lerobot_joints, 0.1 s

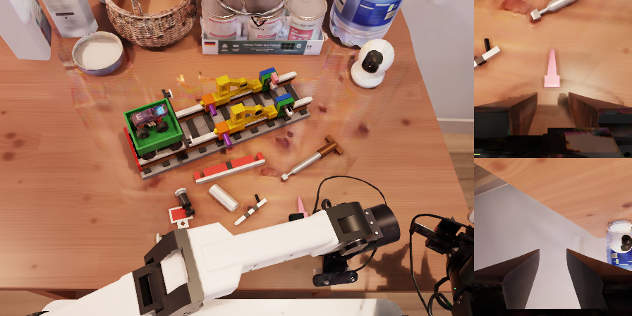R joints -26 25 26 -35 3 1, 199 -400 149, 72 -38 -59, 47 88 0, 28. L joints -73 148 138 -74 -25 102, 235 -164 41, 43 6 -90, 14 -99 0, 34. Camera 3 -4 784, 45 -2 -90, 2 -100 3
{"right_j1.pos": -26.3, "right_j2.pos": 25.3, "right_j3.pos": 25.6, "right_j4.pos": -35.1, "right_j5.pos": 3.4, "right_j6.pos": 1.1, "right_grip.pos": 32, "left_j1.pos": -73.3, "left_j2.pos": 148.2, "left_j3.pos": 138.1, "left_j4.pos": -73.9, "left_j5.pos": -25.5, "left_j6.pos": 102.0, "left_grip.pos": 39}

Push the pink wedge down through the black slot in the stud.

{"right_j1.pos": -26.3, "right_j2.pos": 25.3, "right_j3.pos": 25.6, "right_j4.pos": -35.1, "right_j5.pos": 3.4, "right_j6.pos": 1.1, "right_grip.pos": 31, "left_j1.pos": -73.1, "left_j2.pos": 148.5, "left_j3.pos": 138.2, "left_j4.pos": -73.9, "left_j5.pos": -25.3, "left_j6.pos": 102.0, "left_grip.pos": 39}
